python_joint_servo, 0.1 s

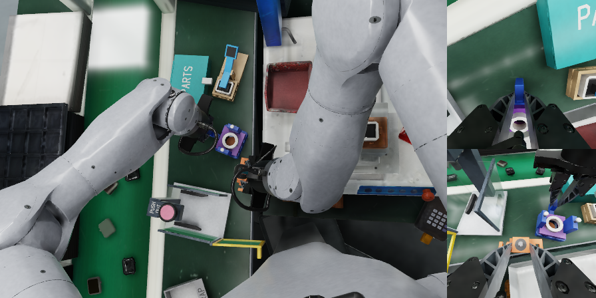R joints -4 -92 -66 -113 107 -24 -38, 224 59 28, 29 49 -82, 87 -50 0, 28. L joints 31 -55 10 -82 -167 -9 59, 355 109 -6, -6 -7 -100, 74 -67 0, 14. Camera 136 -40 829, 20 15 -97, -31 -93 -21
right.servo_j([-0.069, -1.599, -1.160, -1.968, 1.859, -0.414, -0.667])
right.gripper.move(0.028)
left.servo_j([0.540, -0.960, 0.168, -1.436, -2.920, -0.157, 1.030])
left.gripper.move(0.014)

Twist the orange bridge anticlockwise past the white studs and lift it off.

right.servo_j([-0.121, -1.612, -1.175, -1.908, 1.848, -0.421, -0.660])
right.gripper.move(0.000)
left.gripper.move(0.000)
